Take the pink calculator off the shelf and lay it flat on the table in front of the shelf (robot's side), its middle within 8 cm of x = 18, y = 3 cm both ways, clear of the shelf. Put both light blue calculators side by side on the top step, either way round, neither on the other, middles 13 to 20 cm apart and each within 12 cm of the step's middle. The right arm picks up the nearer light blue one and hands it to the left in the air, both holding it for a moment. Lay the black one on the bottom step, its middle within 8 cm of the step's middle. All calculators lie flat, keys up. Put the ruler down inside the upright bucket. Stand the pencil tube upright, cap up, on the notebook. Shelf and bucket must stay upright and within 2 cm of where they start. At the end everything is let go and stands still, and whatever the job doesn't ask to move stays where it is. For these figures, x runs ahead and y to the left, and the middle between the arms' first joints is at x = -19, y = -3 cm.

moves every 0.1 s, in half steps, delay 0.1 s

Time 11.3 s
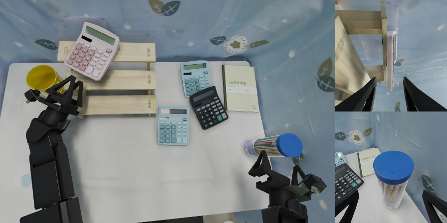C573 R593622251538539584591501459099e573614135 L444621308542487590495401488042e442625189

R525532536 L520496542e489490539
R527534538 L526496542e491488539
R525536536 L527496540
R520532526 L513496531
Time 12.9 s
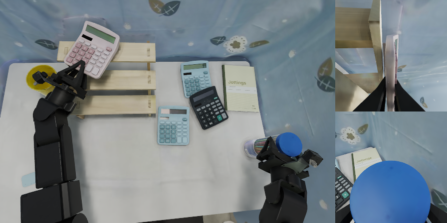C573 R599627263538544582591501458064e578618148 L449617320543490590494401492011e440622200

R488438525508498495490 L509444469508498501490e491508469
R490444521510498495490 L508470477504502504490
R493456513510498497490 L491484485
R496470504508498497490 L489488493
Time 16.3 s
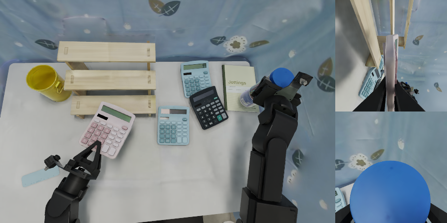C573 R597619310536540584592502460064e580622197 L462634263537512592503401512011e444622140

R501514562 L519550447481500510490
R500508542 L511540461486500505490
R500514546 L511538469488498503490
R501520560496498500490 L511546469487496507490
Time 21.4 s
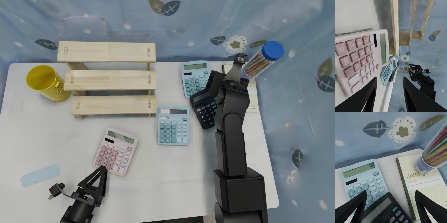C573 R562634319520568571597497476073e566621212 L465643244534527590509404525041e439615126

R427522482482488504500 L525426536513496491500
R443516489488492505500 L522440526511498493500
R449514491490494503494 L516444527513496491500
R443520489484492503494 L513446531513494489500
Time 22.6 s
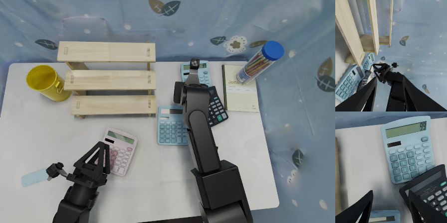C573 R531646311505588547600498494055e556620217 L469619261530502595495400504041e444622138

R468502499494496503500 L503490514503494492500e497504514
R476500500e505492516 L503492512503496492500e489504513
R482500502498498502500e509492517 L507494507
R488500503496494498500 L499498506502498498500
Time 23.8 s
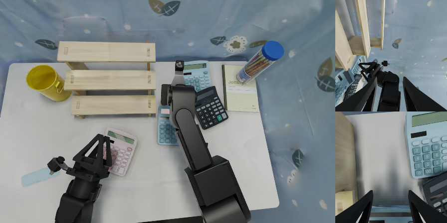C573 R520648308500591541600501499055e555618221 L470615265527496596489401499041e443623143

R510496505
R506496505
R504498502
R504498502
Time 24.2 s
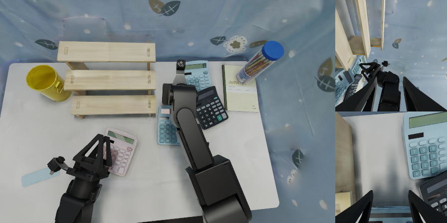C573 R521648309500591541600500498055e555618221 L470615265527496596489401499041e443623143

hold
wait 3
R500504502
R500508504
R501526506
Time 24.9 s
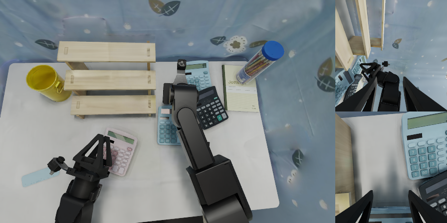C573 R522648309501591542600500498055e556618221 L470615265527496596489401499041e443623143

R499540508
R498554500
R496560496e504498504
R493552491e506498505
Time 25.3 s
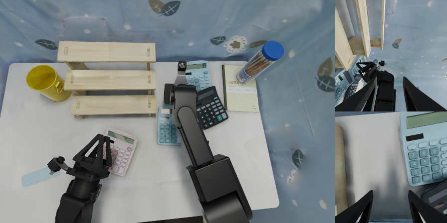C573 R523654312500590543600501497055e556618221 L470615265527496596489401499041e443623143

R499542492
R499526488
R496518482
R495516469
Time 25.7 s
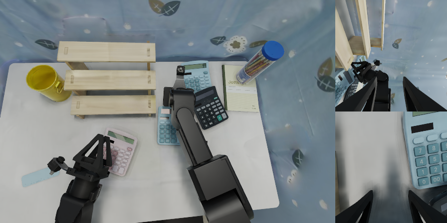C573 R523660311501591542600500497055e556618221 L470615265527496596489401499041e443623143

R496518459
R496518449498500504500
R499516448497502506500e519516462
R501510446499508514500e520518454
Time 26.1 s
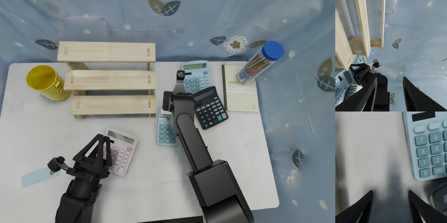C573 R523661307500591542600502496055e557620217 L470615265527496596489401499041e443623143

R503510442501508516500
R498512432502514522495
R500512428502520524495
R492510427504520524500
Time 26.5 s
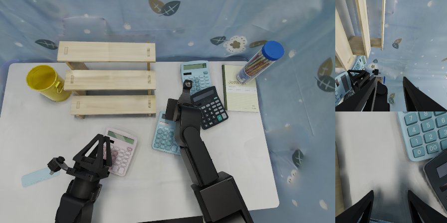C573 R525661298493589545598514487051e560623208 L470615265527496596489401499041e443623143

R484506430506518525500
R472502435506516523500
R473504441506514521500e488512433
R487494463503508516500e507504462
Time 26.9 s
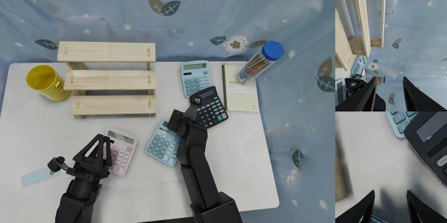C573 R525661289488585551593528475050e559627195 L470615265527496596489401499041e443623143

R508484481501502506500
R517476487503488510500
R526480480503474514500
R545488472505472512500
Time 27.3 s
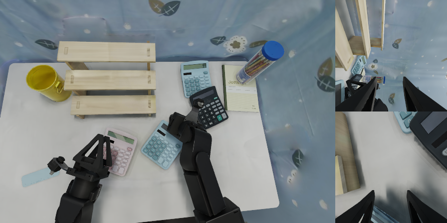C573 R524656287476582552590539480050e562627191 L470615265527496596489401499041e443623143

R543494466503470514500
R537494463503468514500
R539492467503468514500
R537496465503468514500
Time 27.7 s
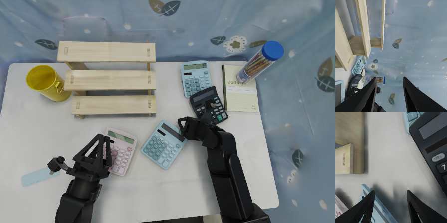C573 R530653283454575547586550504050e578624188 L470615265527496596489401499041e443623143

R535502465501470514500
R529512462499470514500
R529522462497470514500
R524526460495468514495
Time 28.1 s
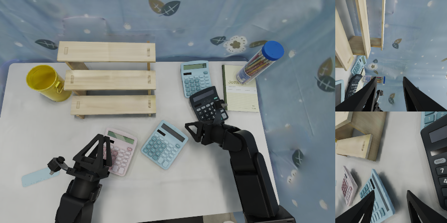C573 R534648279434565537575560528050e591619187 L470615265527496596489401499041e443623143

R523528464497470514495
R515524467499470514495
R510524473497470512500
R503518486497482508500
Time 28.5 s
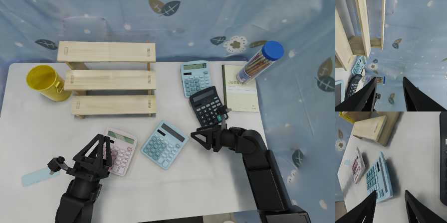C573 R537649272420556520558567546043e599615188 L470615265527496596489401499041e443623143

R501518490497486506500
R494514479499482510500
R496518482497480508500
R499516486497486506500
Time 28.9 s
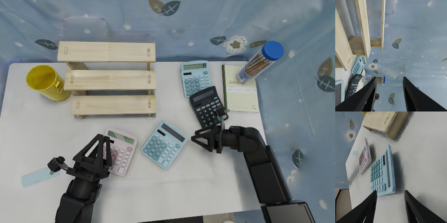C573 R537650270414550510547570554043e600613192 L470615265527496596489401499041e443623143

R499514490497488506500
R495512484499484508500
R497514490498490504500
R500512496e509492511
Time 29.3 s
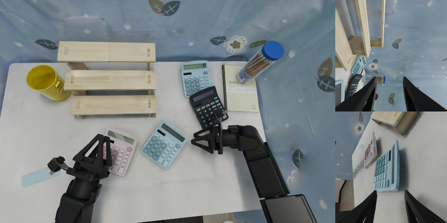C573 R536651268411546502538571559043e601612196 L470615265527496596489401499041e443623143

R499508494e510492505
R501506494
R496504498
R494504495
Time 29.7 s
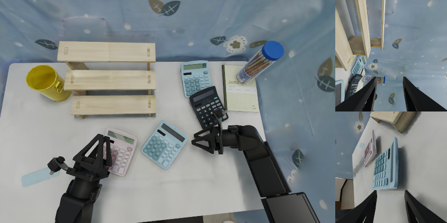C573 R537652267411546501538571559043e602611197 L470615265527496596489401499041e443623143

R496504498
R496502498
hold
hold
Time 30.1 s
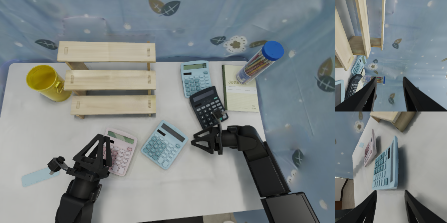C573 R537652267411546500537572559043e602611197 L470615265527496596489401499041e443623143

hold
R496502502500502500500
R494506501500504500500
R484512503500506500500
R476520502500506498500
R458524496
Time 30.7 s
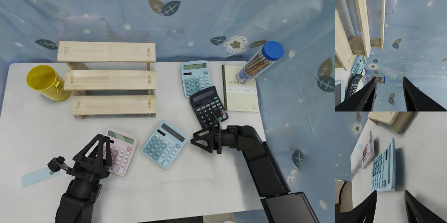C573 R536654268412547503540571558043e601612197 L470615265527496596489401499041e443623143

R456524496
R458526498
R458524502
R464516503498500502493
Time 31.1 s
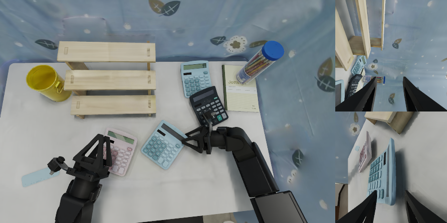C573 R528658268412547504541571557043e596615198 L470615265527496596489401499041e443623143

R474510502500500502493
R488508501500500500495
R492506499
R492502499500500500465
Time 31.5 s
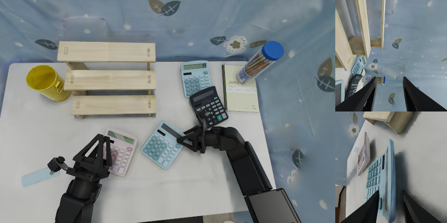C573 R525660269411546505540572557035e593616199 L470615265527496596489401499041e443623143

R492502499500500500465
R492502497500498500481
R494504497498498498484
R494504497498500498484
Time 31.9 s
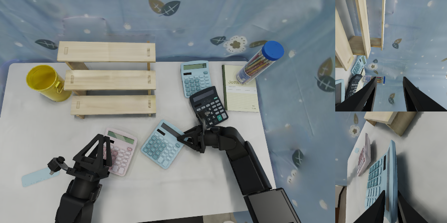C573 R524659269411545505540572557017e593616199 L470615265527496596489401499041e443623143

R496504496500500498484
R503496494
R509488493
R519466494498504500490
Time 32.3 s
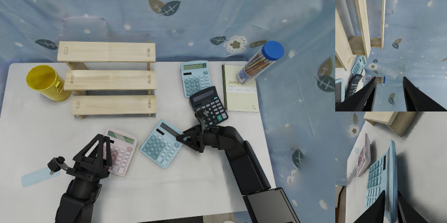C573 R524659270411546505540572557017e593616199 L470615265527496596489401499041e443623143

R527446494500506502490
R532420505504512504490
R538404521504520504490
R531388531506526505490
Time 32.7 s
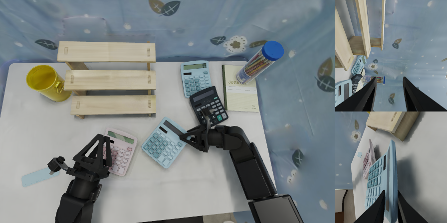C573 R527651271412546509544574550017e595616195 L470615265527496596489401499041e443623143

R525384532505530507490
R512384529507530507490
R502392526508528505490
R478404520508528503490
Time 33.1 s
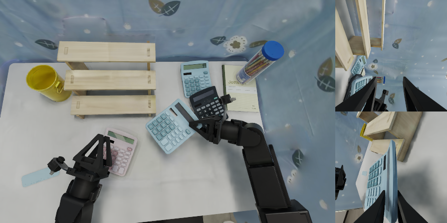C573 R532632279415545528553576537017e596616191 L470615265527496596489401499041e443623143

R456414516508528503490
R429424504509524507490
R424434501510520505490
R434448494508512503490
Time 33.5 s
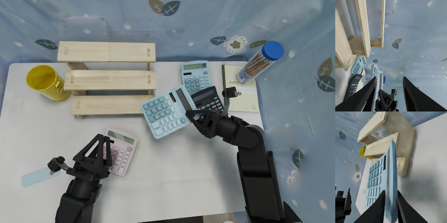C573 R525622283425547547562575524017e588620190 L470615265527496596489401499041e443623143

R434452496508512503490
R432456502508516501490
R416452499510514503490
R416452497510512503490
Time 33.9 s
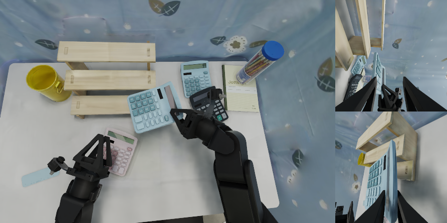C573 R513619284433549556567573516017e576624192 L470615265527496596489401499041e443623143

R432456498508510503490
R444462499508508503490
R456464500508508503490
R464468499506506505490
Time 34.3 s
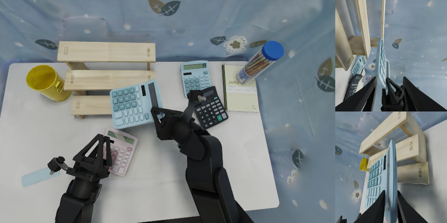C573 R501616283439549563569572511017e564626194 L470615265527496596489401499041e443623143

R478470500506502505490
R484472503506504503490
R488474505506506501490
R478472500506502505490e498496522
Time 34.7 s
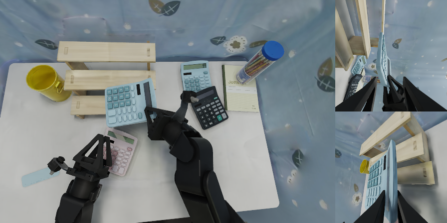C573 R497615283442549565570571508017e559627194 L470615265527496596489401499041e443623143

R480474502506502503490e506496525
R484474501506500501490
R492478503506504501490
R494480503506502501490
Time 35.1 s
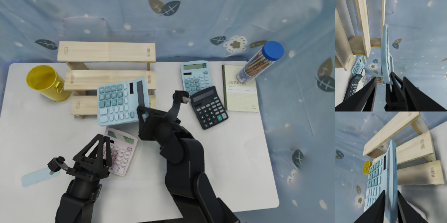C573 R493613283443548567569572507017e557626197 L470615265527496596489401499041e443623143

R494482501e509496515
R496482502e509496513
R500482502
R504486502
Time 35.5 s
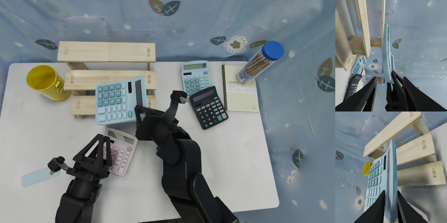C573 R492612283444548568570572507017e556626198 L470615265527496596489401499041e443623143

R504484502
R506486503
R506490503
R504496500
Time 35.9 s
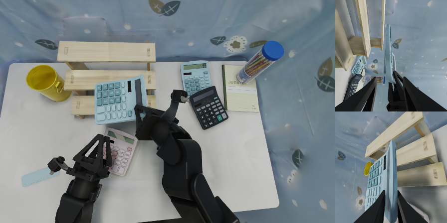C573 R492611284443547568569572508017e557626199 L470615265527496596489401499041e443623143

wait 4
L501500506
L503500512
L506500525500498498500
L511498537
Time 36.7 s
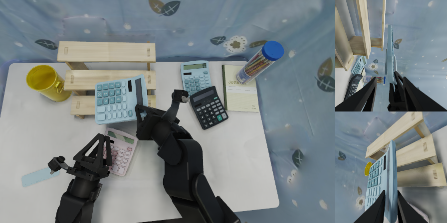C573 R492611284443546568569572508017e557626199 L470615266526496596489401499041e443623144

L516496544498498498500
L516498542e500512546
L513494531e493508538
L512498525
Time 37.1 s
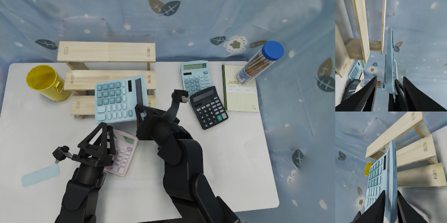C573 R492611284443546568569572508017e557626199 L472615273524497597488401500041e444625151

L504502520
L502502520
L504500518
L507500517
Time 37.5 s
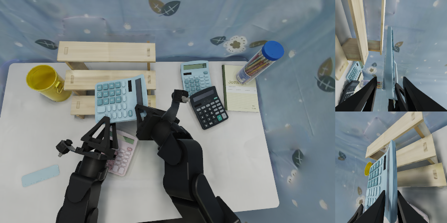C573 R492611284443546568569572508017e557626199 L472615277525497597488401500041e443626155

L507500517e484502523
L507498517e484502523
L507498513
L495502508500500502460
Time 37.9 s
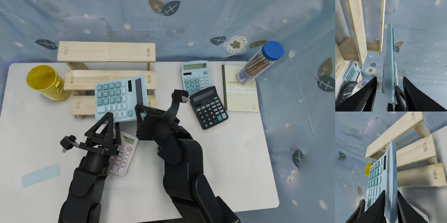C573 R492611284443546568569572508017e557626199 L474614279525496597487401500041e443627158

L496504504500500502460
L496502504500500502474
L496502502500500502488
L494500503500500502488
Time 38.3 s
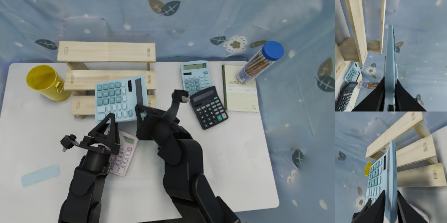C573 R492611284443546568569572508017e557626199 L474614280525497597487401500013e443627159

L496500502500500502488
L496500502
L496500502
L496500502
L496500502
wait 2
R500502500500500500526
R500500500500500500526
R500502500498500500522
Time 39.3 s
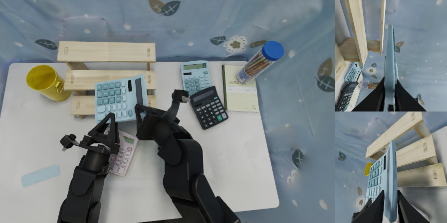C573 R492610284444546568569572508028e557626199 L474615280525497597488401501012e442627159

L502494498
L502494498
L502496498
hold
R505496494 L495498506
R511490487 L491498511
